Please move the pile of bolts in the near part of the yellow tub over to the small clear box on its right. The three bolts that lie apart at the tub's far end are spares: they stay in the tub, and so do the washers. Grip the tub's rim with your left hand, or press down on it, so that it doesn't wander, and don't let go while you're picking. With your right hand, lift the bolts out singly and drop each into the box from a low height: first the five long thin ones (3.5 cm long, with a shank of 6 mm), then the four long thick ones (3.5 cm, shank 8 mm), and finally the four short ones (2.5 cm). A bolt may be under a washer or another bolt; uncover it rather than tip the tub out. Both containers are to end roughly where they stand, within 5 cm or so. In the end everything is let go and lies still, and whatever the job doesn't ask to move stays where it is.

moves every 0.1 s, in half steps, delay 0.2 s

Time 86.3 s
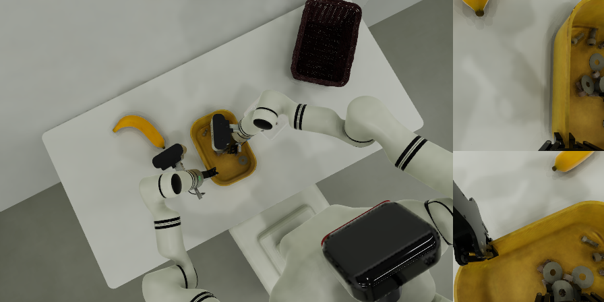C583 R497746283470595489495509599031e569648282 L484743257528596509585471545009e469663197

R508498447510498500500
R506502444510496500500
R501502449510494502500
R496512465506496501500
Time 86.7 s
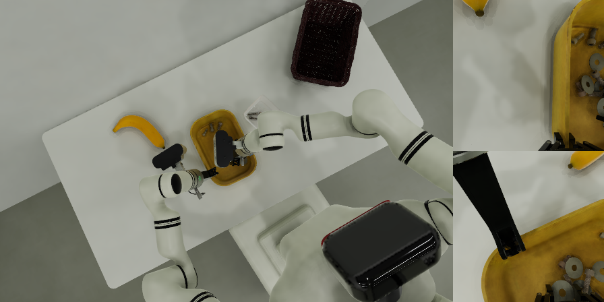C583 R499746271470595496494502600031e571648284 L484743257528596509585471545009e469663197

R492520478e483500485
R493518493e486496489
R493510495
R496504497500500500514
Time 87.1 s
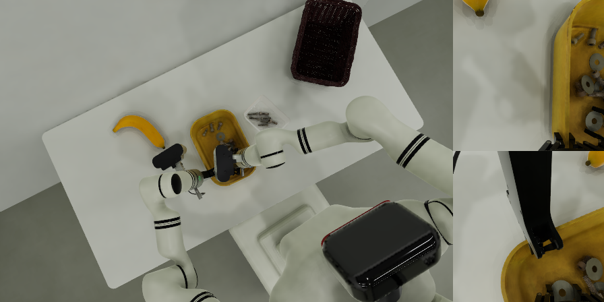C583 R498749268470595497492500600031e569648283 L484743257528596509585471545009e469663197

R499500496500500500508
hold
hold
hold
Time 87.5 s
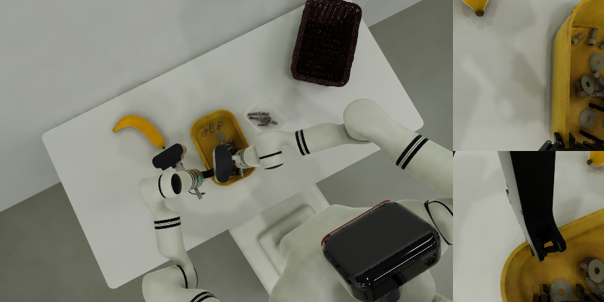C583 R498749268470595498493500600040e569648282 L484743257528596509585471545009e469663197

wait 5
R504490501
R508478501
R507472526505478507500
R506470546508458514500
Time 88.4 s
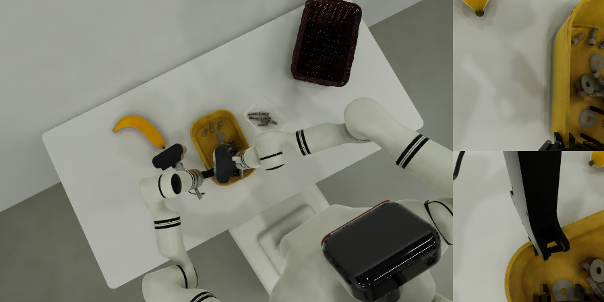C583 R499746268469595497488500599040e571646285 L484743257528596509585471545009e469663197

R504484558507458516477
R498498553507460516477
R499506536504474511486
R498506524501488506500
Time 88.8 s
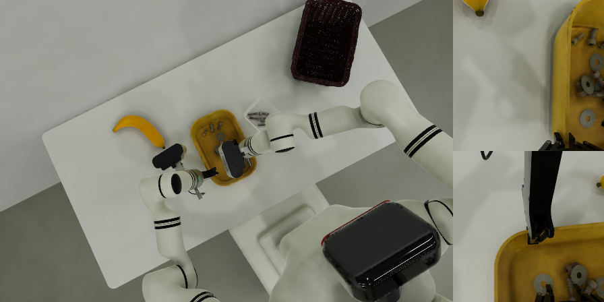C583 R499744276462592491458491591020e576645290 L484743257528596509585471545009e469663197

R496504509
hold
hold
hold
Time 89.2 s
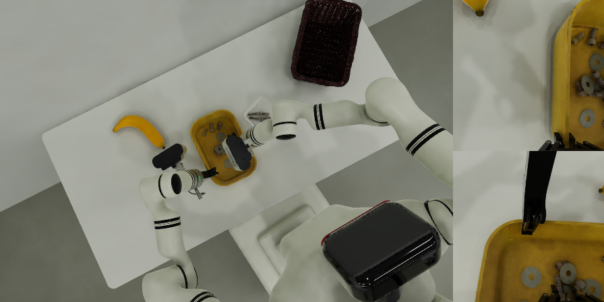C583 R498744279460591490454489588017e579647291 L484743257528596509585471545009e469663197

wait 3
R498504500
R496510499
R494514499
R494514499
R494512499
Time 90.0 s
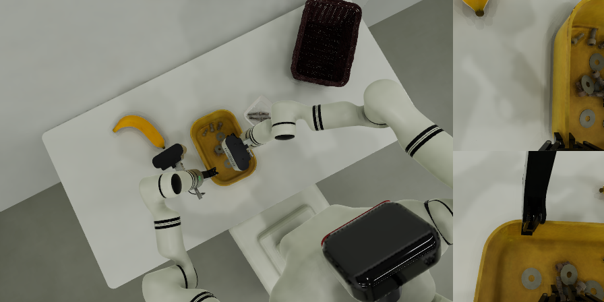C583 R498747279460591490454489588017e578648290 L484743257528596509585471545009e469663197

R496512499
R496510497
R496510497
R496506499
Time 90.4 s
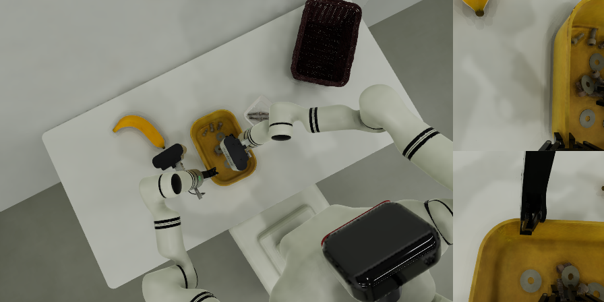C583 R497749279460591490454489588017e577649288 L484743257528596509585471545009e469663197

R496504499
R496504499500500500483
R496504497500498500483
R498502500500500500493
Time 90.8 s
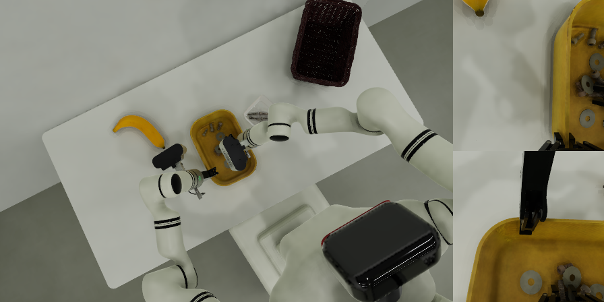C583 R496750279460591490454490588008e576650287 L484743257528596509585471545009e469663197

R498500500500500500494
R498500500500500500494
R500500500500500500494
hold
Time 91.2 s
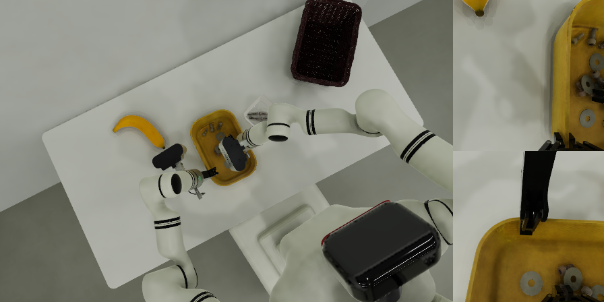C583 R496750279460591489454490588007e576650287 L484743257528596509585471545009e469663197

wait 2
R504490503
R509480504
R519462510
R526448511
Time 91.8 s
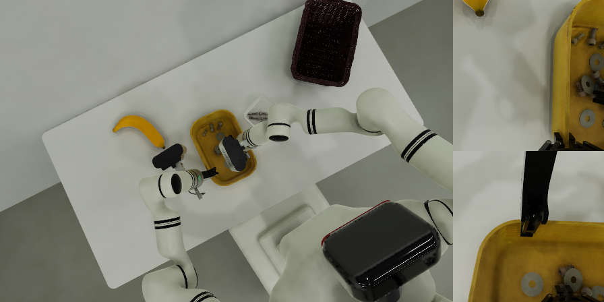C583 R496748278459591489454490588007e578648289 L484743257528596509585471545009e469663197

R533436518
R537430519
R527448517
R516466511
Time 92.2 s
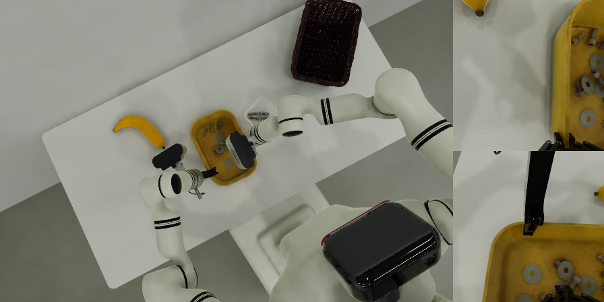C583 R504735281460591489454490588007e584641296 L484743257528596509585471545009e469663197

R507484505
R501494504
hold
hold
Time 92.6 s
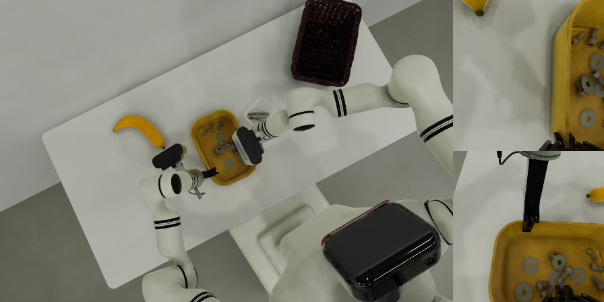C583 R505732282460591489454490588007e587637299 L484743257528596509585471545009e469663197

R506498513498504498494
R514496525499510496494
R533494553497520493494
R546494572498526491494
R558494592496534487494
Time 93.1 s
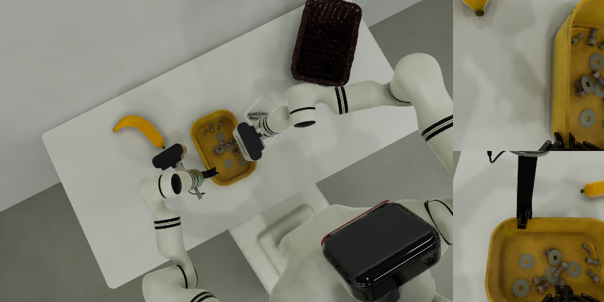C583 R508731287461592491460492591007e589636301 L484743257528596509585471545009e469663197

R561492597494536487494
R561506599494538487494
R560520595494538487494
R540550558498524491494
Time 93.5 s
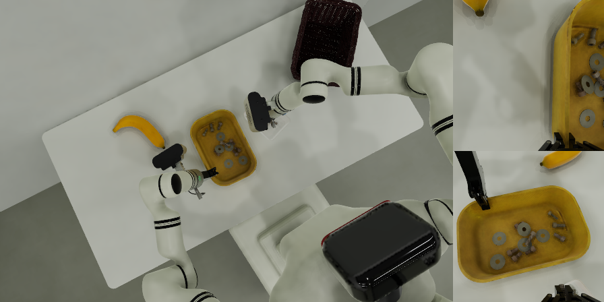C583 R522731309470595497487499599007e594635302 L484743257528596509585471545009e469663197

R518574526499512496494
R506566499e486552479
R503542496e493536484
R499518496500500500514
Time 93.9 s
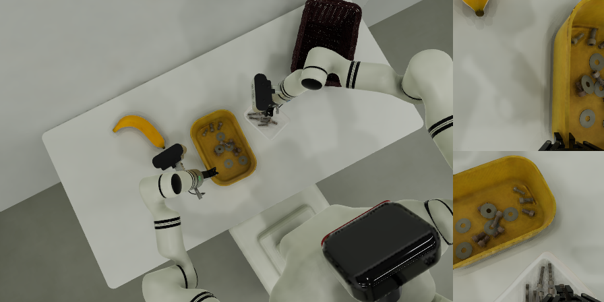C583 R526743315472596499495500600007e594640301 L484743257528596509585471545009e469663197

R498506498500500500509
R500502502500500500506
hold
hold
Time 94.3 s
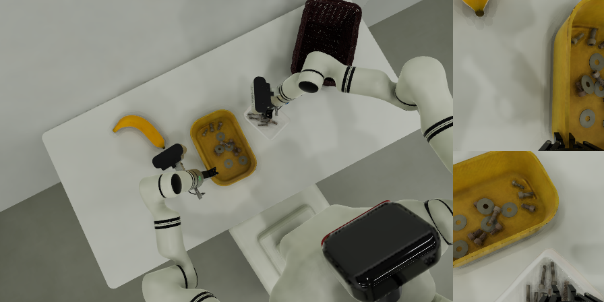C583 R526744315473596499495500600016e593643300 L484743257528596509585471545009e469663197

hold
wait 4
R500472498500500500509
R498446498500500500509
R479430484499508504506
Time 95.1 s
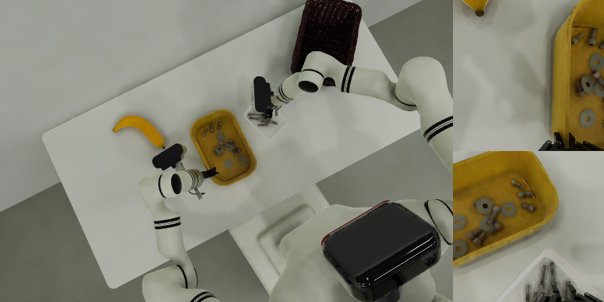C583 R526743314473596498496501600018e594641300 L484743257528596509585471545009e469663197

R462428462497518507500
R444454441498520510495
R433484433498522510495
R428498419496520511500
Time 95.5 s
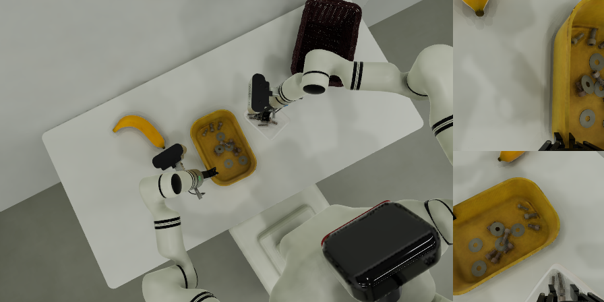C583 R517730305467594500512504599021e593636302 L484743257528596509585471545009e469663197

R428500419496520511500e458526476
R428520430496520511500e453542467
R428538438496522511500
R443556465499512506500
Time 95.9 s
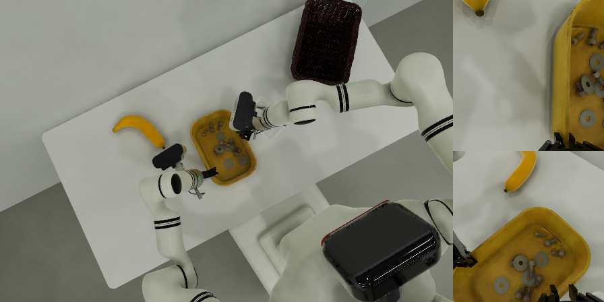C583 R503731291460592503528509596020e585640298 L484743257528596509585471545009e469663197

R458568484
R476552500
R487532495
R492514501
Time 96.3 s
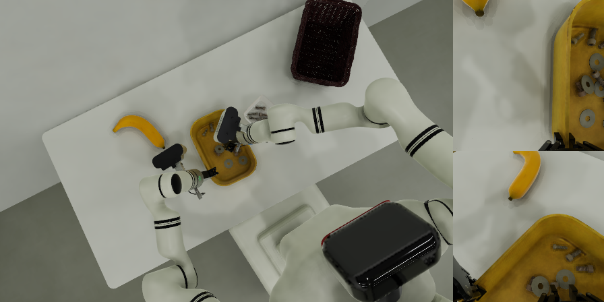C583 R494743287458591504532510594020e578647290 L484743257528596509585471545009e469663197

R498504500
hold
hold
hold
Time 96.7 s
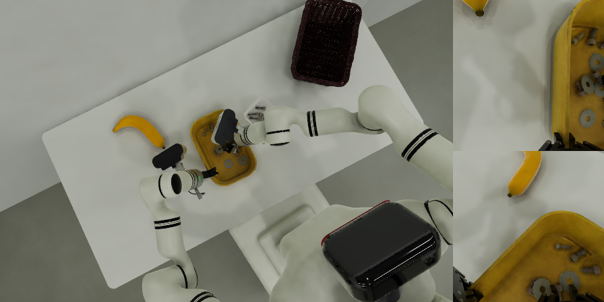C583 R493744287458591504532510594020e576649287 L484743257528596509585471545009e469663197

hold
R496504501
R494510501
R494514497
R495514495
R493514497
R494510497
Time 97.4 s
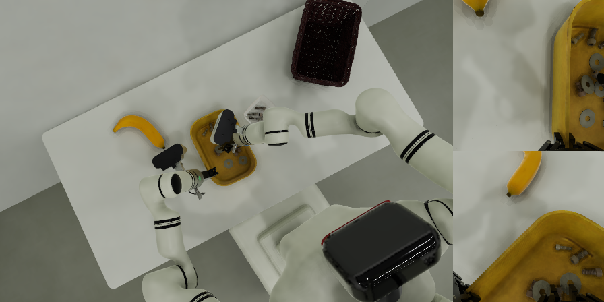C583 R492747287458591505532510594020e574650286 L484743257528596509585471545009e469663197

R494508497
R494508497
R496506497
R496504497
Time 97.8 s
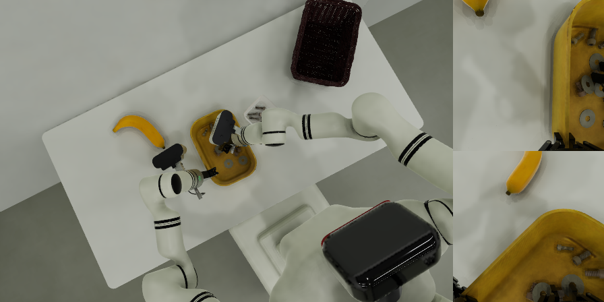C583 R491749287458591505532510594020e573651284 L484743257528596509585471545009e469663197

R496504497498502500488e490492498
R496504497498500500488e490490498
R498502502500500500493
hold
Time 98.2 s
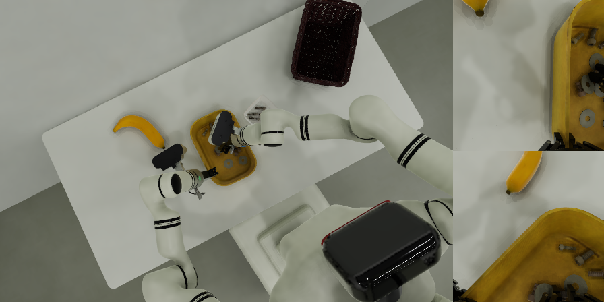C583 R491750287458591504532511594012e572651283 L484743257528596509585471545009e469663197

hold
hold
R504492499
R509482498
R520462500
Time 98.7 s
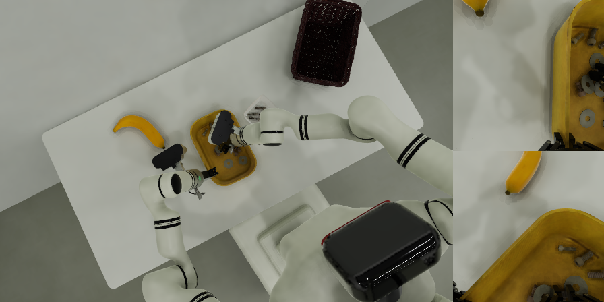C583 R491749286458591504533511594012e573648286 L484743257528596509585471545009e469663197

R529448499
R535436500
R539430499
R531448500
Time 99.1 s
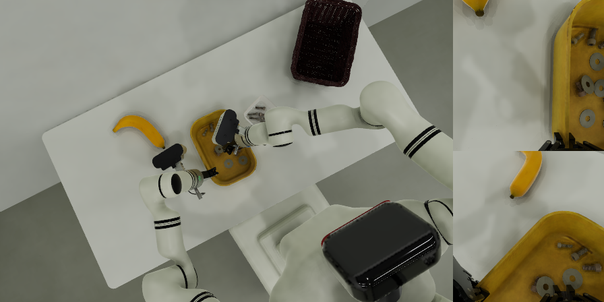C583 R496739285458591504534512593012e577644291 L484743257528596509585471545009e469663197

R518468501
R508486499
R502494502
hold
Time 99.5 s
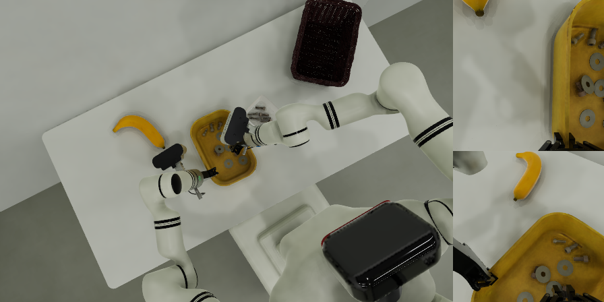C583 R500732285458591504533511594012e581638296 L484743257528596509585471545009e469663197

hold
R513498508502498498490
R525498517503496496490
R555498535503492493490
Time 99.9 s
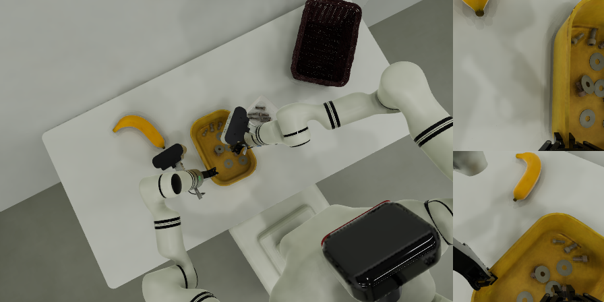C583 R501731285458591504532510594012e583637298 L484743257528596509585471545009e469663197

R575496546504490491490
R593494558504490489490
R602492562505490487490
R602506564505490485490e572494517
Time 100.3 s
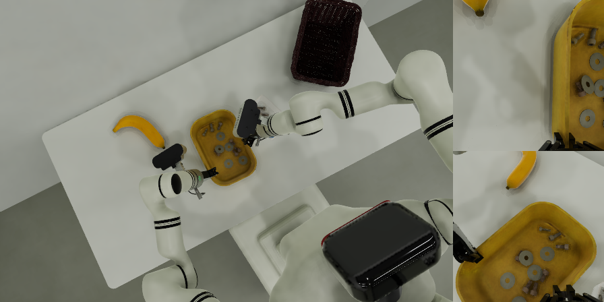C583 R514730293464593504524506597012e592634302 L484743257528596509585471545009e469663197

R599520559505490487490e567508510
R567554535502496490490
R533578518
R508564499
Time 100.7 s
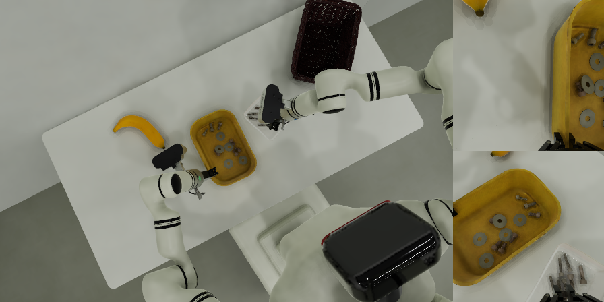C583 R533734305472596505517499598012e602634304 L484743257528596509585471545009e469663197

R505540497
R498518498500498500514
R502506498500498500509
R500502500498500500506
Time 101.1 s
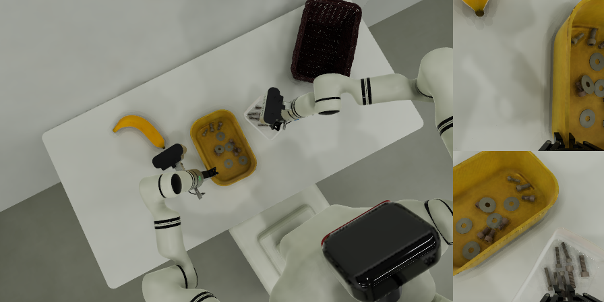C583 R534744305472596505516500599017e603639303 L484743257528596509585471545009e469663197

R502502500
hold
hold
hold
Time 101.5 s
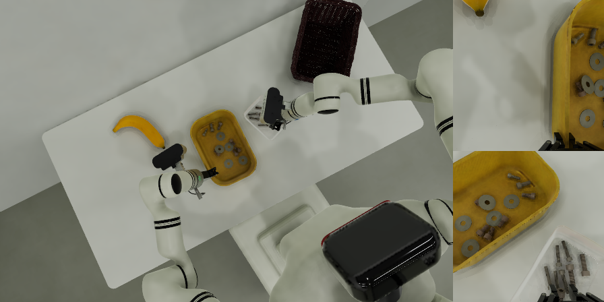C583 R534744305473596504516500599020e603640303 L484743257528596509585471545009e469663197

hold
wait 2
R498472498500500500514
R498446498500500500514
R480432488499478504509
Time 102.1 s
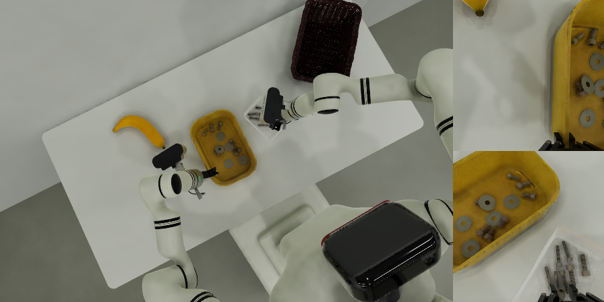C583 R534742304473596504517501599025e603638303 L484743257528596509585471545009e469663197

R465432471499458508500
R446458453496452509500
R439484444495448507500
R436498437495448507500
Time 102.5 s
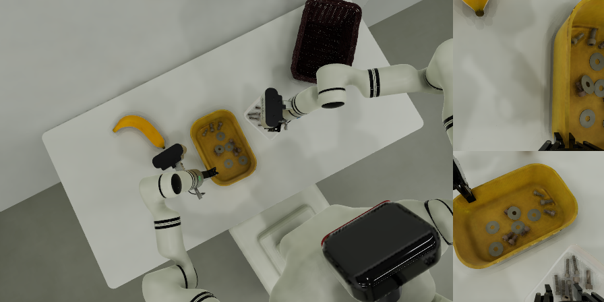C583 R527730299469595495490502599033e600634304 L484743257528596509585471545009e469663197

R432500439494450509500e445534478
R438520440492448509500e437546466
R442538440492448509500
R456554451495472503500
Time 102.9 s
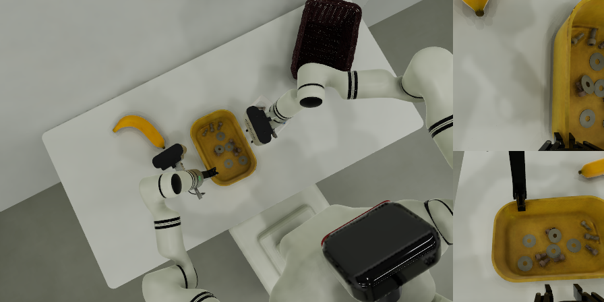C583 R512732285468592477445502583033e588640298 L484743257528596509585471545009e469663197

R466564463496492499500
R481550480
R488532488
R493514497
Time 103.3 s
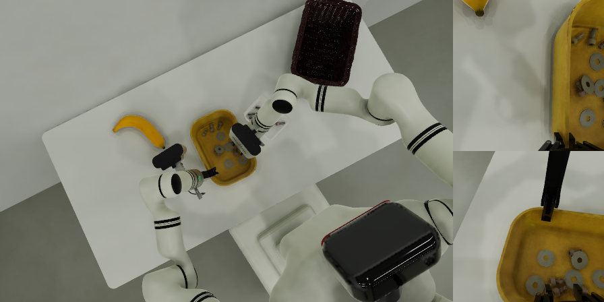C583 R507742279471591472438504578033e579646292 L484743257528596509585471545009e469663197

R498504498
hold
hold
R501500504
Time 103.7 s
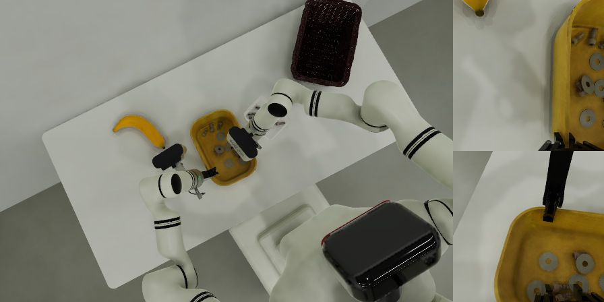C583 R506744278470591472438504578033e577648289 L484743257528596509585471545009e469663197

R501500504
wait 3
R497506504
R495510503
R493510497
R493510493
R493512493
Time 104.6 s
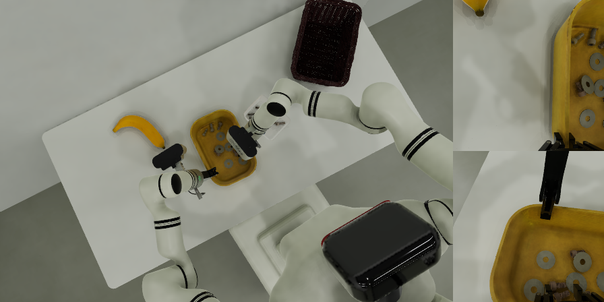C583 R505746279470591472438504578033e576648288 L484743257528596509585471545009e469663197

R493512493
R493508493
R493508493
R493508495
